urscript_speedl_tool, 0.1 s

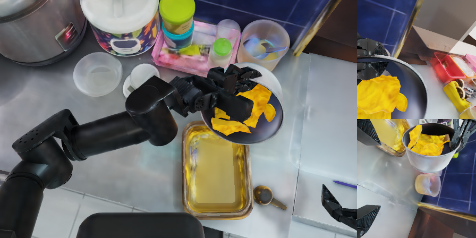R 408 812 91, -23 60 77, 96 0 29, 103. L 206 782 355, 76 50 41, -10 72 -69, 8. Camera 1115, 0 96 29, 100 0 0

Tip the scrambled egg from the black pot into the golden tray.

speedl(in_tool([0.000, 0.000, 0.000, 0.00, 0.00, 0.00]), a=5) # right
rq_move(0) # right
speedl(in_tool([0.006, 0.034, -0.045, 0.35, 0.02, 0.18]), a=5) # left
rq_move(255) # left
